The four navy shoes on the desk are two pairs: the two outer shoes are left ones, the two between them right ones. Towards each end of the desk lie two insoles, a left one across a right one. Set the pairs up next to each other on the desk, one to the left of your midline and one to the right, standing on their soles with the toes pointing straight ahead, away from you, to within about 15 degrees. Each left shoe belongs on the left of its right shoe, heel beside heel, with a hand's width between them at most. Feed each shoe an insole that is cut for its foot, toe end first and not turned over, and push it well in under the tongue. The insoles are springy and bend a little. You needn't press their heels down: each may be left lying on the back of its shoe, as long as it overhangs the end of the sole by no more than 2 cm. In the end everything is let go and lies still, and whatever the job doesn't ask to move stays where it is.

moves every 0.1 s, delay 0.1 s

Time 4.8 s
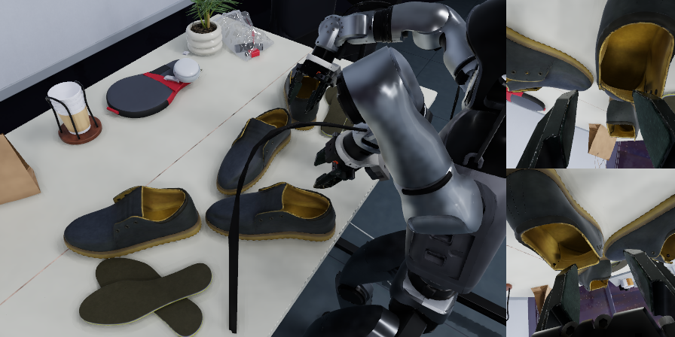C546 R524636425460581456575501434044e580588424 L528634373457587525488522403043e533561339

R493496509514479505500
R496495509510487504500
R497495508506494503500 Le506496499
R500495507503500502500 Le505496499
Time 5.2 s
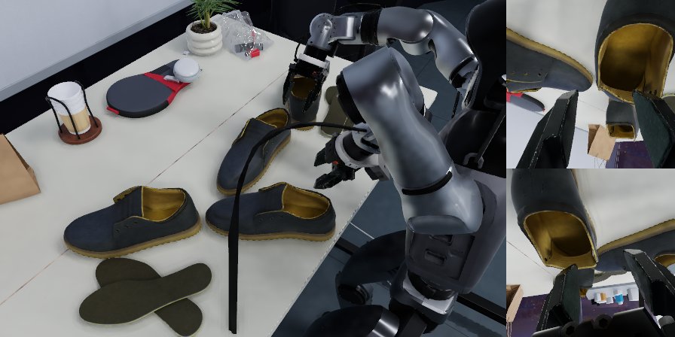C546 R522636426465583457586510450044e576589422 L528633373457587526487522403043e533561339

R499496506503500501500
R499496504
R498496504
R499496504
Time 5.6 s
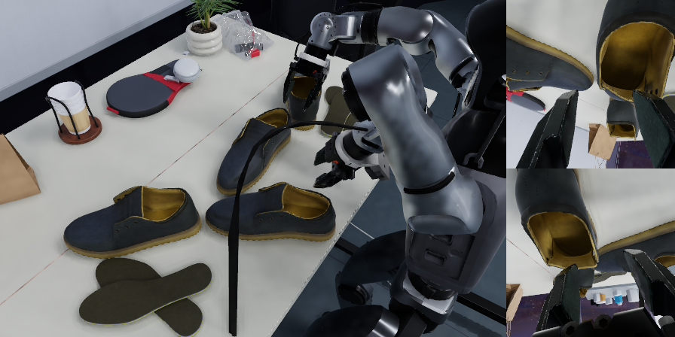C546 R522636426465584458586511450044e576589422 L528633373457586525488522403043e534560339

R499497503
R499498501
hold
hold
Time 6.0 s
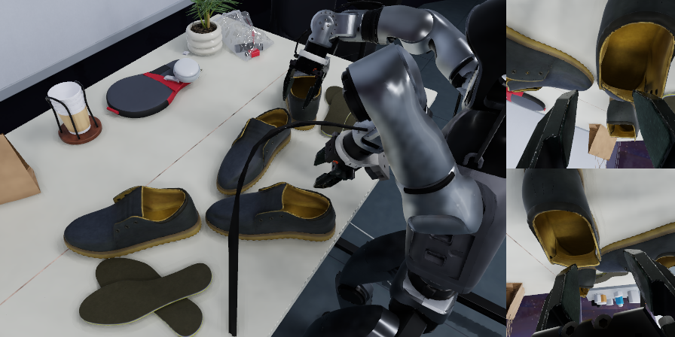C546 R522635427464584459586512450044e575589422 L528633373457587525488522403043e534560340

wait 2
R495510494 L494511504
R489520488 L488522508500501500500
R486530483 L482531511
R485534483 L479531515502502502500
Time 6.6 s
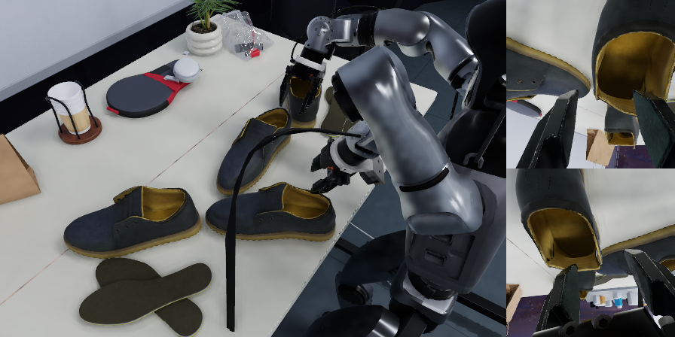C546 R519639424465584459586512451044e574590421 L526639374458588524488521403043e532563344

R490526488 L483522512502501502500
R490522491 L484518511502501502500
R491520494e488509492 L486517510
R491521493e487510490 L489518509
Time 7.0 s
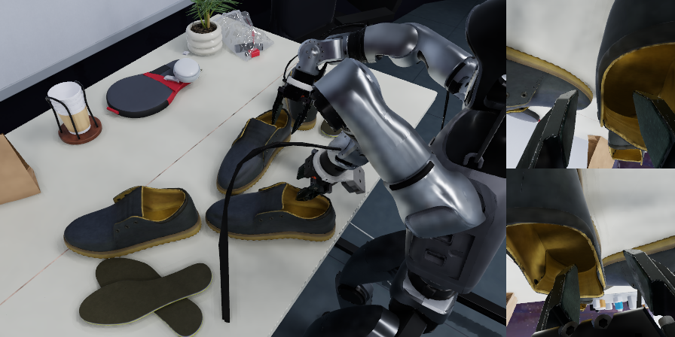C546 R515649418466585459587511452044e569595419 L520649378458587524488521403043e527571350

R495511498499503501460 L493509506501501501460
R498503504500503501460 L497502504501501501460
R501501504500502500471 L500500502501501500471
R500500502500501500490 L501500501500501500491
